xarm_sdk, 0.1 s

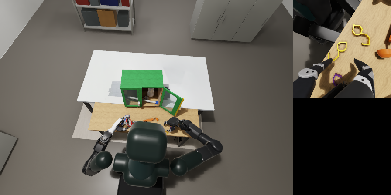R 320 -174 63, -20 29 -94, 83 56 -1, 45, tips 21 64 204, 17 127 203, 3 69 135, -20 76 137, -43 84 138. L 307 132 150, 14 -97 19, 99 14 -2, 73, tips 3 67 186, 8 161 179, 20 97 133, 42 104 129, 65 111 125. Camera -82 -16 1277, 49 2 -87, 9 -100 2
right.set_servo_cartesian([319.6, -173.7, 63.2, -179.7, -20.5, 124.2])
right.set_gripper_position(399)
right.move_thumb(21.4, 63.7, 204.2)
right.move_index(17.4, 126.6, 202.5)
right.move_middle(3.4, 68.7, 134.7)
right.move_ring(-20.2, 76.4, 136.8)
right.move_little(-43.1, 84.4, 138.0)
left.set_servo_cartesian([306.5, 131.8, 150.2, -6.1, 79.1, -88.3])
left.set_gripper_position(703)
left.move_thumb(3.3, 67.4, 186.5)
left.move_index(7.9, 160.9, 179.5)
left.move_middle(19.6, 96.9, 132.6)
left.move_ring(41.9, 103.8, 129.0)
left.move_little(64.6, 110.8, 125.3)

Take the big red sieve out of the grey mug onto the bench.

right.set_servo_cartesian([319.7, -173.6, 63.3, -179.8, -20.4, 124.2])
right.set_gripper_position(457)
right.move_thumb(21.4, 64.5, 204.2)
right.move_index(17.4, 126.4, 202.5)
left.set_servo_cartesian([304.4, 145.1, 179.8, -2.9, 79.6, -85.1])
left.set_gripper_position(265)
left.move_thumb(3.2, 67.3, 186.5)
